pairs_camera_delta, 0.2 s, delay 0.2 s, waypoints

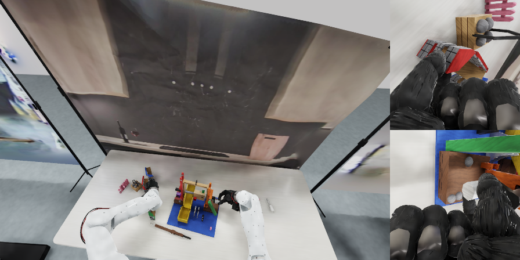R 153 466 1188, -90 41 16, -19 -4 -98, 16, tips -1 -126 182, -7 -161 180, -4 -125 121, 9 -127 111, 20 -126 101. L -330 429 1299, -35 66 66, -9 -73 68, 1, tips 11 134 178, 3 155 178, 1 125 124, 13 124 111, 23 124 101. Camera 1274, 1 -71 -71

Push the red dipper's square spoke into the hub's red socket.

R: position x=+0 y=+0 z=+0 rotation rx=+0.1 ry=-0.6 rz=-0.1 grip=-16 thumb thumb_x=-1 thumb_y=+0 thumb_z=+0 index index_x=+0 index_y=-1 index_z=+0 little little_x=+0 little_y=+0 little_z=+0 | L: position x=+0 y=-2 z=-2 rotation rx=-0.4 ry=-0.2 rz=+0.3 grip=-1 middle middle_x=+0 middle_y=+0 middle_z=+0 little little_x=+0 little_y=+0 little_z=+0
